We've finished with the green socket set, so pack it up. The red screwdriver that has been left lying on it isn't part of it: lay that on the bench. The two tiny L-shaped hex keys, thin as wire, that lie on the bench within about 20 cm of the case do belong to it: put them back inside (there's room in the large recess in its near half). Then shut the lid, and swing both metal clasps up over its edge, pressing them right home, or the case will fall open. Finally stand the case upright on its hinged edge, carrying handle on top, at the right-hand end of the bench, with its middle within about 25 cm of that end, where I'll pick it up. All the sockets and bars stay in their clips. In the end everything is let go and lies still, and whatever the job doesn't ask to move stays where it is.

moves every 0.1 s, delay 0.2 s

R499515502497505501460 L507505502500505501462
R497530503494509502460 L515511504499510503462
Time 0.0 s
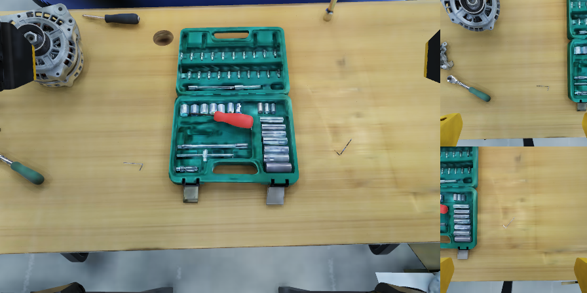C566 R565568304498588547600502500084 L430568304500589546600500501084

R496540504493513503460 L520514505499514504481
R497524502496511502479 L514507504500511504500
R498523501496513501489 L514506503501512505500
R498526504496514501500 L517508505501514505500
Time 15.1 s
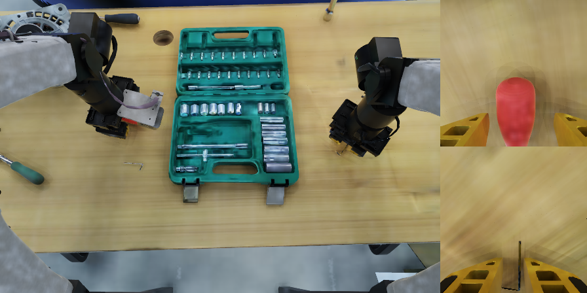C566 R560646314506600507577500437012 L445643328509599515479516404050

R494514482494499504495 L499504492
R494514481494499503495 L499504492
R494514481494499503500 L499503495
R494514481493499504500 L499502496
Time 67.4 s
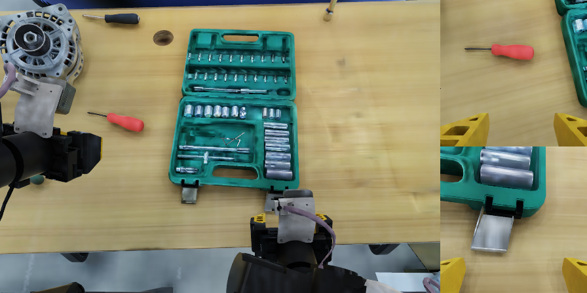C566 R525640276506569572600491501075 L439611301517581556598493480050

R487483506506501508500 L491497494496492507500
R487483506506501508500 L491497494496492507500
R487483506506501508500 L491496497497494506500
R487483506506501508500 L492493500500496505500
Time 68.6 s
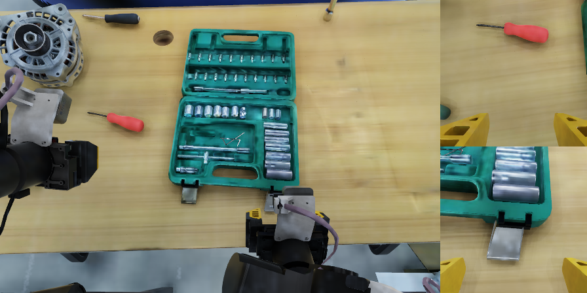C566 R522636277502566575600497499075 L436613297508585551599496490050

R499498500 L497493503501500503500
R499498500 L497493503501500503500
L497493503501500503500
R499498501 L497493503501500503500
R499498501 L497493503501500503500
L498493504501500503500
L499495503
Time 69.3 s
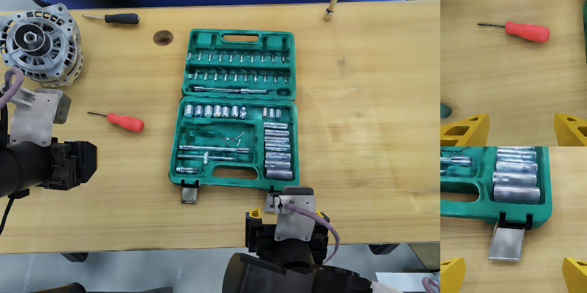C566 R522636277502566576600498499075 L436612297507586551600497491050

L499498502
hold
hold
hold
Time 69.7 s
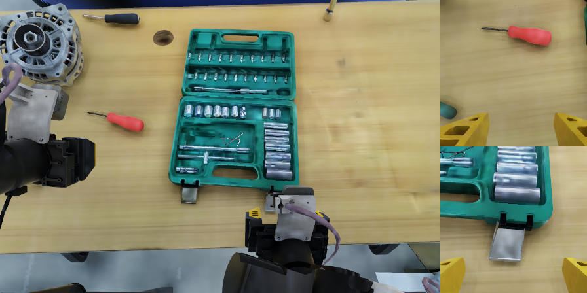C566 R522636278502565576600498499075 L436611297506585552600499491050

hold
hold
hold
hold
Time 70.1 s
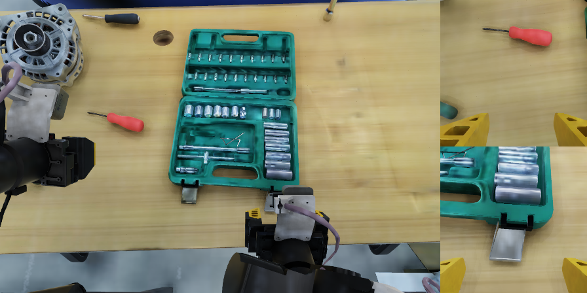C566 R522636278502565576600498500075 L436611298506585552600499491050

hold
R500486502500501500468 L506502512503505498460
R501471504500501500468 L511503524506509496460
R499464506500500502484 L514504528507512494471
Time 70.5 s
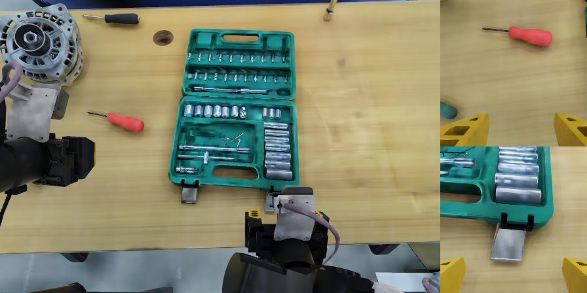C566 R522633278503566575600496499052 L436611300506584554599499490020

R501476519498500502500 L518506527506514492490
R505490531495500500500 L520505529507516492500
R507500533492497496500 L521505528507516492500
R504505532490493495500 L521504527507516491500
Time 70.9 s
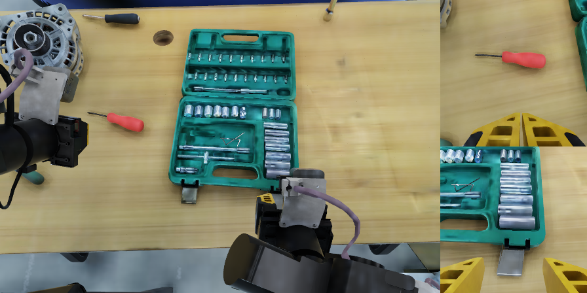C566 R523624287504564576600503492045 L439613311517579558597495478000

R501508533489492495500 L521501528508516491500
R501510535489492496500 L521500529508516491500
R497509522491491497500 L517499519506513493500
R496508523491491499500 L517499519506513493500
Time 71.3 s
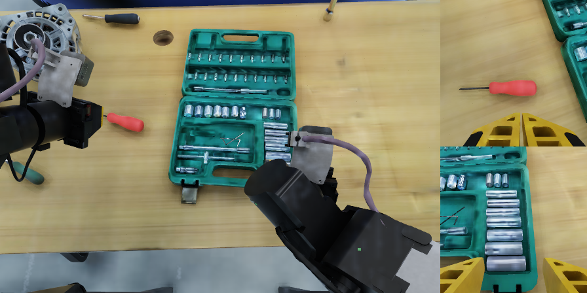C566 R527624300507569572600500490045 L443615320530574561593491465000

R497508529491493500500 L518499523508514493500
R499507537491495501500 L519500529508515492500
R497507524492494501500 L517501518505512493500
R496507525493494502500 L517500518506513493500
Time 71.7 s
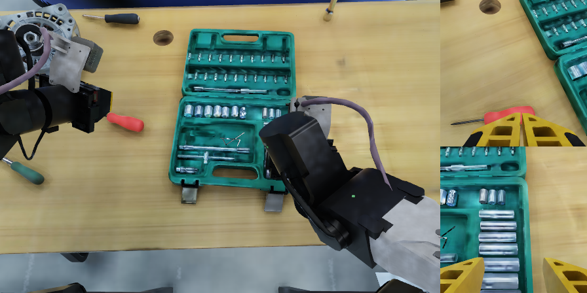C566 R528624309507573568600498491045 L446615328539568562589489456000

R497506530493495502500 L518499522508514493500
R499507538492496502500 L520500527509515492500
R497507527493495502500 L517501517506512493500
R497508526493495502500 L517500516506513493500
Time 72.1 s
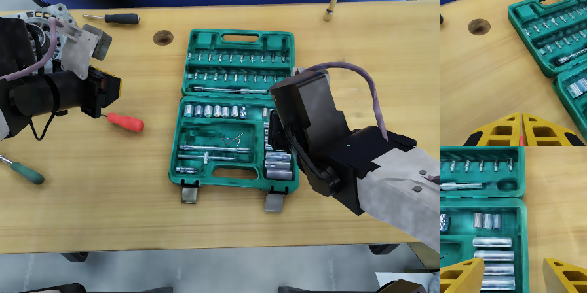C566 R530624320507576564600498492045 L450616337549562562583488446000

R499509529492496502500 L517499521507514493500
R501509537491497503500 L519500526508515492500
R499509525493497503500 L516501516506513493500
R498509525493496503500 L517501515506513493500
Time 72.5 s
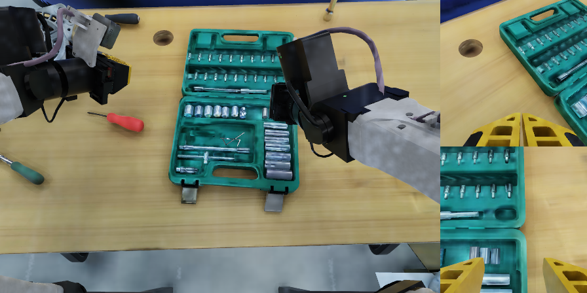C566 R531624332507579560600497492045 L453617345558555560577488437000

R499509529492497503500 L517499520508514493500
R501510538492498503500 L519500525509515492500
R499510526493497503500 L515502515506513493500
R498511526493497503500 L515502514505513493500
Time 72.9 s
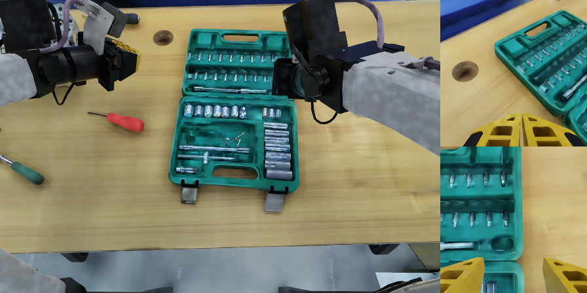C566 R533624343507582556600497492045 L457618353567548557569489428000

R499511530492497503500 L516500519507514493500
R501511539492498504500 L518502523508516492500
R500512526494498504500 L515503514506513493500
R499515526494498504500 L515503513506513493500
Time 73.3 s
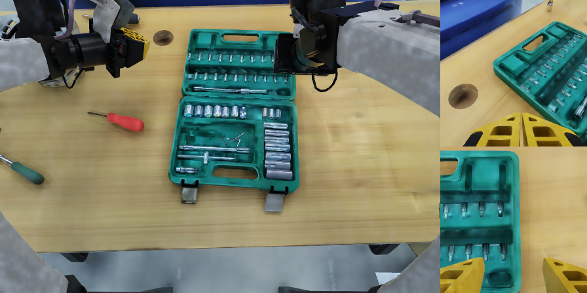C566 R535624354507585552600497492045 L460619361575541552560490421000

R499518527493498503500 L515501516507514493500
R499520532493498503500 L516501519508514492500
R500522525493498503500 L514504513506513493500
R498519514494498504500 L513505510504512493500
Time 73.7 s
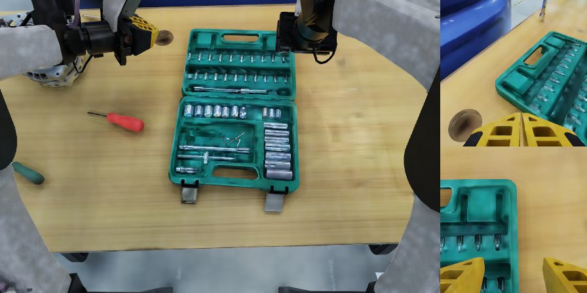C566 R536625365507587549600497491045 L463619369582534546551494414000

R496515505496498504500 L512503509504511494500
R495513499496498504500 L511503507504510494500
R494513498496498503500 L509504505503509495500
R495513498496498503500 L508505503502508495500
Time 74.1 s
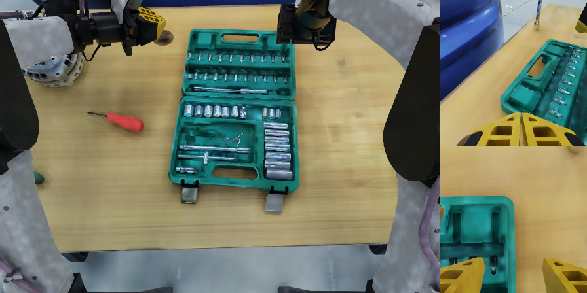C566 R537626369507588547600497491045 L466620375587528541544496410000

R495514498496498503500 L507505502502508496500
R495515497496498503500 L506506501501507496500
R495515497496498503500 L506506501502507496500
R495515497496498503500 L506506501501507496500
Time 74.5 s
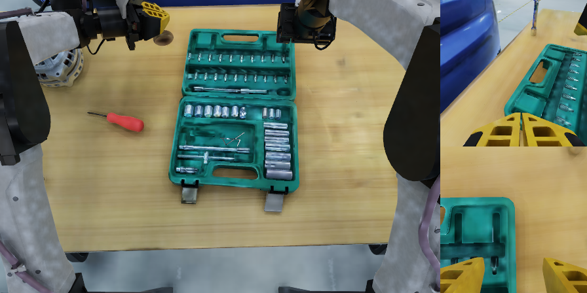C566 R537626369507588547600497491045 L468620378589525537539498408000

R495515497496498503500 L505506499500506496500
R495515497496498503500 L504506496500505497500
R496514497496499503500 L503506495500504497500
R497510498497499502500 L503505495500503498500
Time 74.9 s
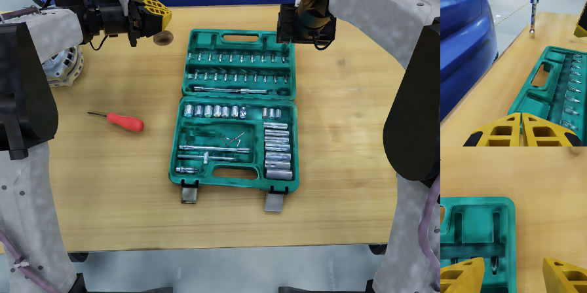C566 R536627369506588547600498492045 L469620380591523535536498407000

R499505499 L502506495499503498500
L502506495499503498500
L502506495500503498500
L502506495500503498500
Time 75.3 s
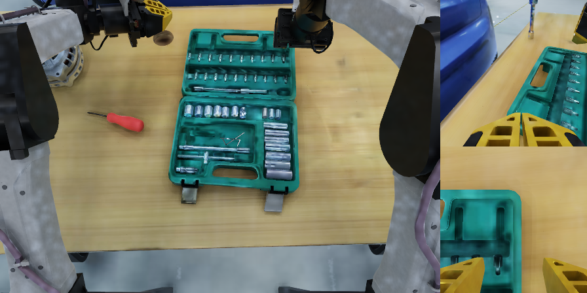C566 R536630368504590544600499493045 L469620379591523535536499407000

L502506495499503498500
L502506495499503498500
L502506495499503498500
L502505496499503498500
L502505496500503498500
L502505496500503498500
L502506495499503498500
L502506495499503498500
L502506495500503497500
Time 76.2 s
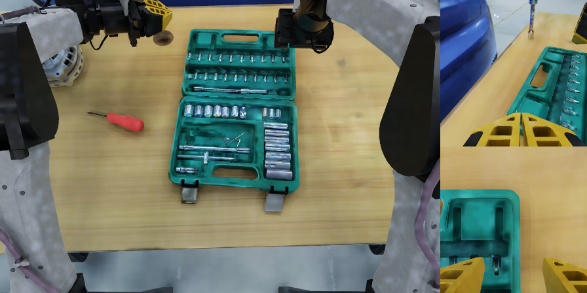C566 R536630369504590544600499493045 L469620379591523535536499407000

L502506496500503497500
L502507495499503497500
L502509494497503498500
L502509494497503498500
L502508494498502498500
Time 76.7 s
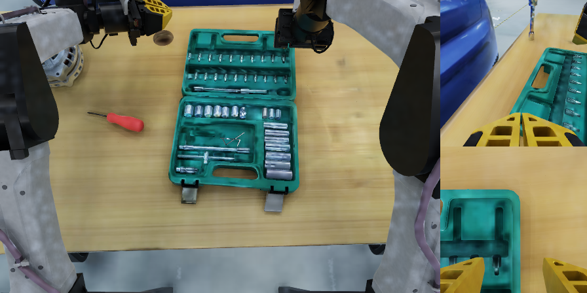C566 R536630369504590544600499493044 L469620380591523535536500407000

L502507495499502498500
L502507495498502498500
L502508494498502498500
L502508494498502498500
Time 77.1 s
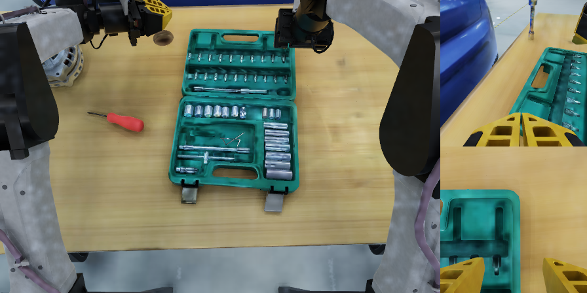C566 R536630369504590544600499493044 L469619380591523535536500407000

R502509506 L502508494497502498500
R504518511 L502509494497502498500
R504517509 L502509494497502498500
R504517507 L501509494497502498500
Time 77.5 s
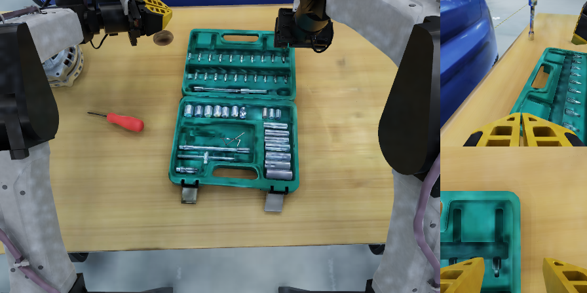C566 R536632370504589544600499493044 L469619380591523535536501407000

R502513508 L501509494497502498500
R500507508 L501509494497502498500
R500509504 L501509494497502498500
R500509503 L501509494497502497500
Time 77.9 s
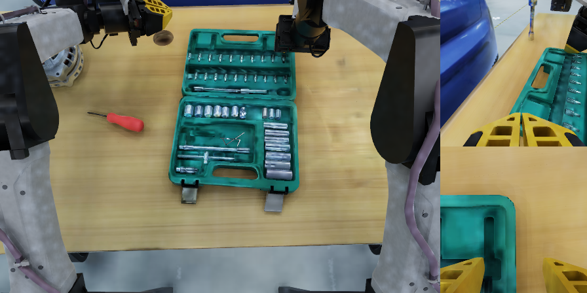C566 R537638372504590543600499492044 L469619380591523535536501407000

R500510502 L501508494497502498500
R500514499 L501508495497502498500
R501517496 L501509495497502498500
R501518494 L501508496
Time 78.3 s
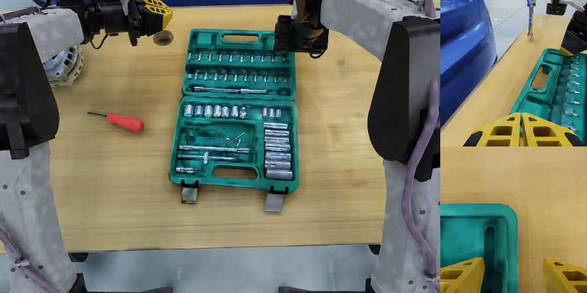C566 R537638374504589546600500492044 L469619379591522534535500406000

R501519493 L500507496
R501522491497499499500 L500505496
R502521490496499499500 L500505497
R502519489496499499500 L500505497
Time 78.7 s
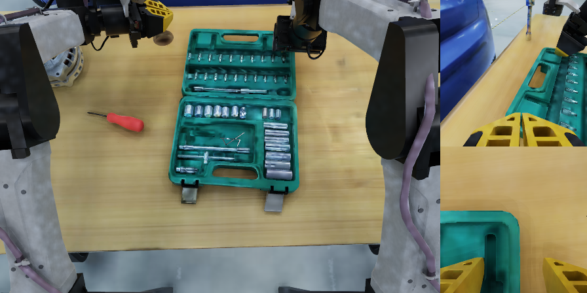C566 R537640375503588548600500492044 L469620379592522533534499406000

R502518489495499499500 L500505497
R502519489495499499500 L500505497
R502518489495499499500 L500505497
R502518489495500499500 L500505497
R502518489495500499500 L500505497
R502518489495500499500 L500505497
R502518489495500499500 L500504498
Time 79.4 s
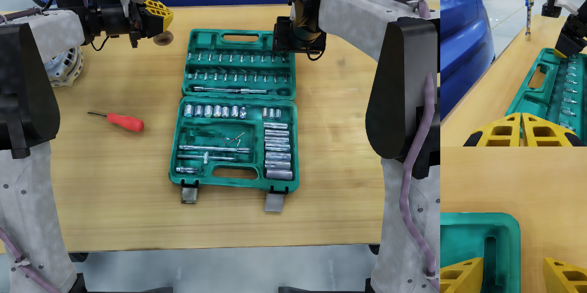C566 R537640375503588548600500493044 L469620379592521533534499406000

R502518489495500499500 L499503498
R502518489495500499500 L499503499
R501518489496499499500 L499503499
R501517489496499499500 L499503499
R501518489495499499500 L499502499
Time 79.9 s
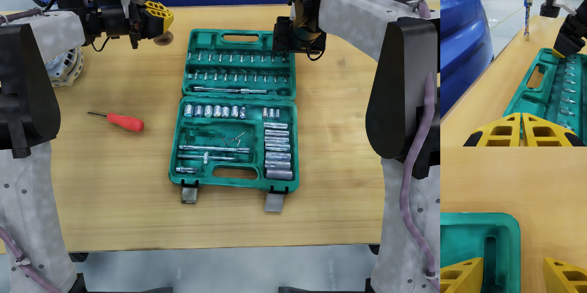C566 R537640375503587548600501493044 L469621379592521532533498406000

R502518489495500499500 L499502499
R501517489495500499500 L499502499
R501517489495499499500 L499502499
R501517489495499499500 L499502499
R501517489495499499500 L499502499
R501517489495500499500 L499502499
R501517489495500499500 L499502499
R501517489495499499500 L499502499
R501517489495499499500 L499502499
R501517489495499499500 L500502499
R501518489494500499500 L500502499
R501518489495500499500
R501517489495500499500
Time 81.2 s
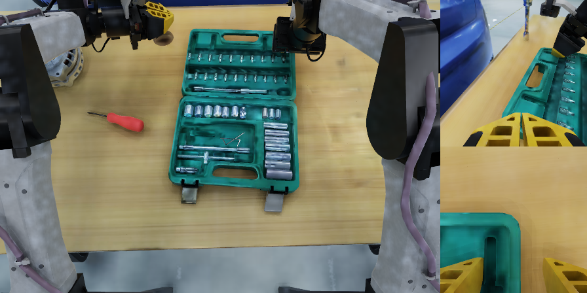C566 R537640375503587549600501493044 L469621378592521532533498406000

R501514494494499499494 L500501499
R500510500495499499494 L499501498
R501509501496500499487
R502509500497500499490 L500497500
R503510499497500498494 L500496501
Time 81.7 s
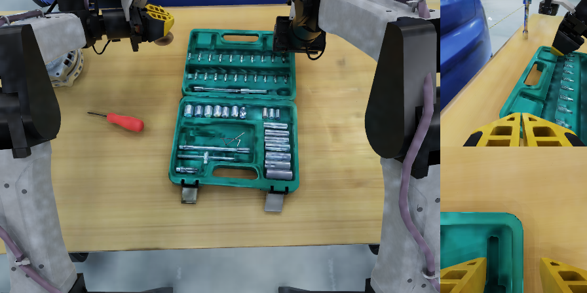C566 R536640376501588547600502494035 L470622378592521532533496406000

R504510499497501497500 L500496501
R504509499497501497500 L500495501
R505510499498501497500 L500495501
R505510499498501497490 L500495501
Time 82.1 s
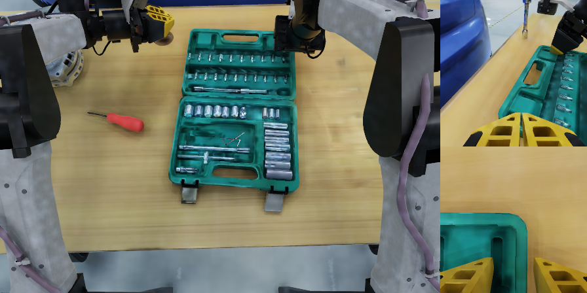C566 R535640376501589546600502494030 L470622378592521532533496406000

R505510498498501497490 L500495501
R505510498498501497495 L499495501
R502507498 L499496501
R502506498 L500496501
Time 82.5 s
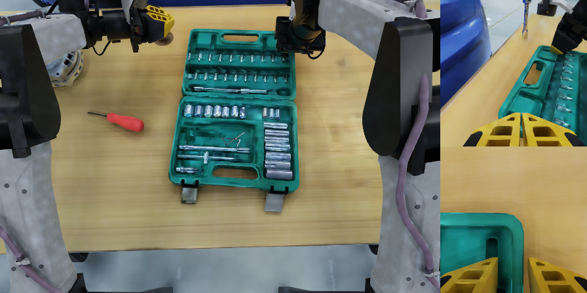C566 R536641376501589546600502494021 L470622378592521532533496406000

R502506498 L500496501
R502506499498500498489 L500496501
R502506498498500498489 L500496501
R503506499498501497492 L500496501
R503506499498501497492 L500496501
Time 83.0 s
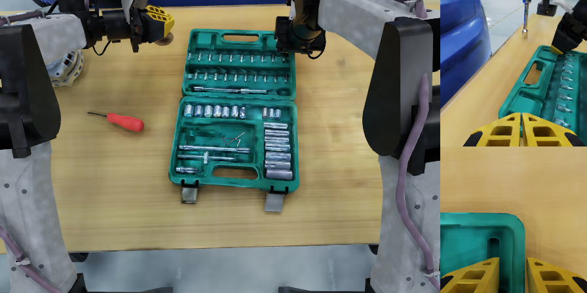C566 R536641376501589546600502494019 L470622378592521532533496406000

R503506499499501497492 L500496501
R503506499 L499496500
R503506498498501497490 L499496500
R503506498498501497490 L500496500
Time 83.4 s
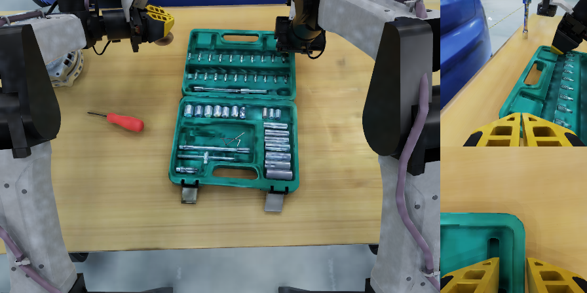C566 R536641376501589546600502494019 L470622378592521532533497406000

R503506499499500497490 L500496500
R503506499499501497490 L500496500
R503506498498501497490 L500496500
R503506498498500497490 L500496500
R503492502501501497490 L500496500
R502478506504501497490 L500496500
R502465505511501496490 L500496500
R502451505518501496490 L500496500
R504444501523502495490 L500496501
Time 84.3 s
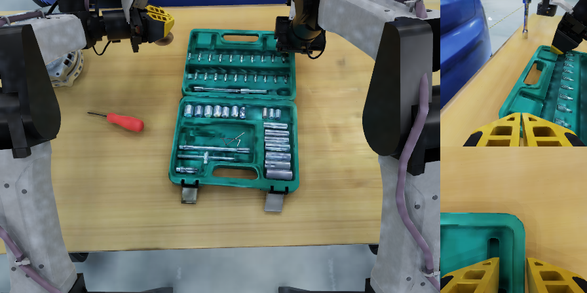C566 R536641376501589546600502494019 L470622378592521532533496406000

R504436498527502494490 L500496501
R504433495528502493490 L500495501
R504435492528502493490 L500495501
R503437489527502494490 L500496501
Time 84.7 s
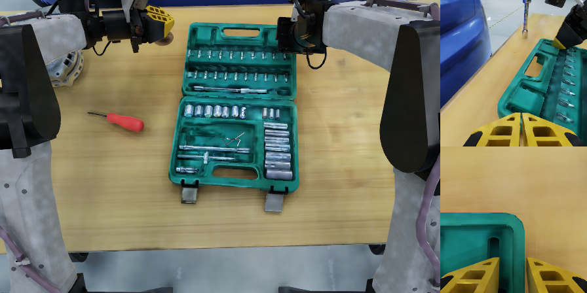C566 R536633375502574567600503494019 L470623378592521532533496406000

R502439486527502494490 L500495501
R501442483527502494490 L500496501
R500444480527502494490 L500495501
R500449479525502494490 L500496501
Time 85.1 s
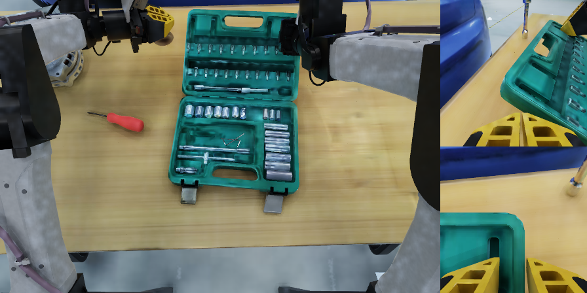C566 R536624372504556583600503494019 L470623378592521532533496406000

R500455480521502494490 L500495501
R499460482518501495490 L500496501
R498466487512501495490 L499496501
R498469488511501495490 L499496501
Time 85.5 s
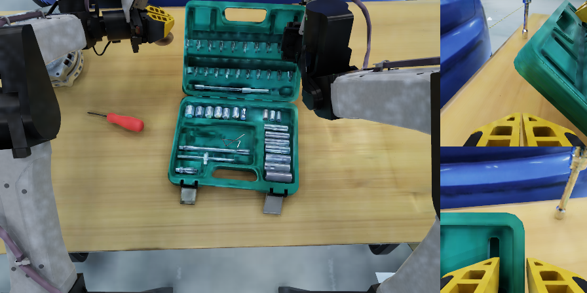C566 R537616366506535593600502493019 L470623378592521532533496406000

R497469489511501496490 L500495501
R497469488512500495490 L500496501
R497470488512500496490 L500496501
R497471488511500496490 L500496501
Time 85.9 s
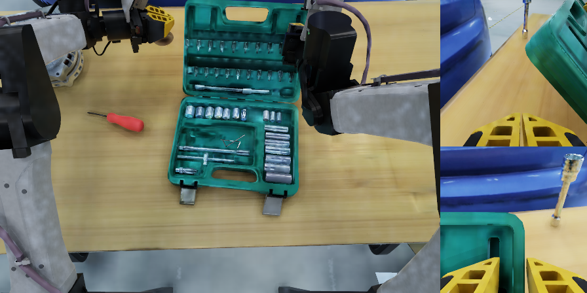C566 R537614364506529596600502493019 L470623378592521532533496406000

R497472488511500496490 L500496501
R497474490509500496490 L500496501
R497476493506501496490 L500496501
R497478494505500496490 L500496501
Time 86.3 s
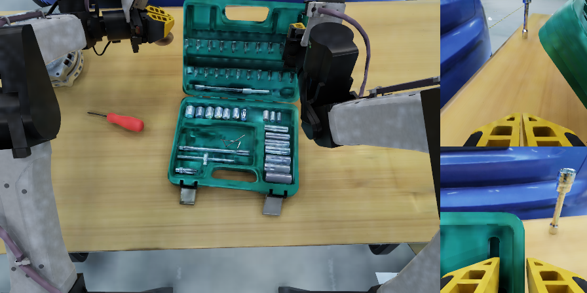C566 R537611362507521598600502493019 L470623378592521532533496406000

R497477494505500497490 L500496501
R497478494504500497490 L500496501
R497478495504500497490 L499496501
R497478495504500497490 L499496501
R497478495505500497490 L500496501
R497477495505500497490 L500496501
R497478495504500497490 L500496501
R497478495504500497490 L500496501
R497477495505500497490 L500496501
R497478495505500497490 L500496501
R497478495504500497490 L500496501
R497478495504500496490 L500496501
R497478495505500497490 L500496501
R497478495505500497490 L500496501
R497478495504500497490 L500496501
R497478495504500497490 L500496501
R497477495505500497490 L499496501
R497478495505500497490 L499496501
R497478495504500497490 L500497501
R497478495504500497490 L500496501
R497477495505500497490 L500496501
R497477495505500497490 L500497501
R497478495504500497490 L500497501
R497478495504500497490 L509502497
R497478495504500497490 L519508493
R497477495505500497490 L525515488
R497477495505500497490 L528518487494500500500
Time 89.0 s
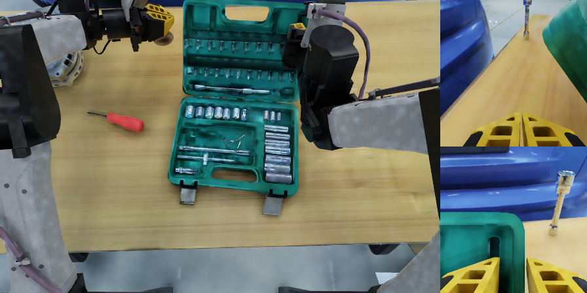C566 R537611362507521598600502493019 L470622378592520533533502406000

R497478495504500497490 L524515489495499501500
R497478495504500497490 L513508494496498501500
R497478495505500497490 L509506495497498501500
R497477495505500497490 L508504496
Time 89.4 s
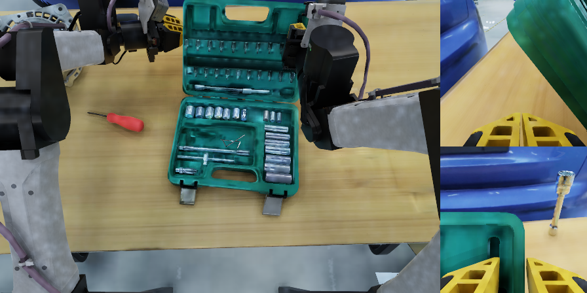C566 R537611362507521598600502493019 L478628374593520530531499405000

R497478495504500497490 L510505495
R497478495504500497490 L512505495
R497477495505500497490 L512505495
R497477495505500497490 L511505495
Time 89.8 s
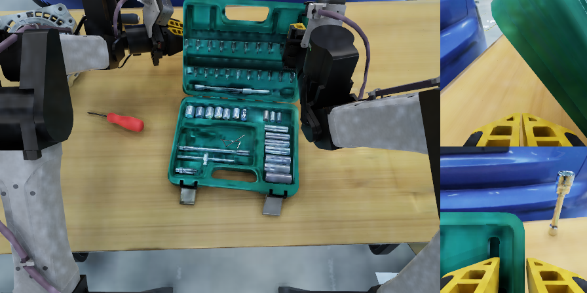C566 R537611362507521598600502493019 L480629374593520531532499405000

R497478495504500497490 L512505494
R497478495504500497490 L511504494
R497478495505500497490 L510502494
R497478495505500497490 L509501494
